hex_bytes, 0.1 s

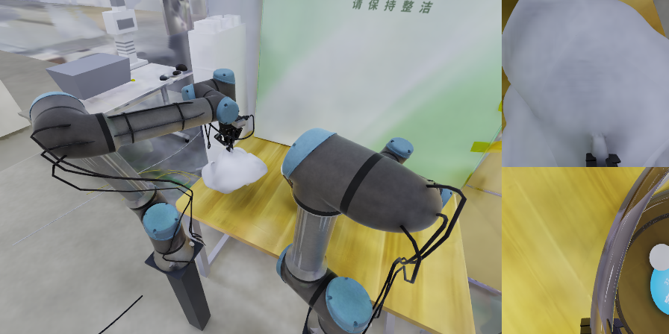R 436 743 675, -10 98 18, -49 -21 85, 15. L -94 602 846, 0 100 0, -76 0 -65, 9. Camera 886, 0 64 77, 100 1 0

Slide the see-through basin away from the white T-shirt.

7DA7CB7F7800800800FFD801803845800800800FFF
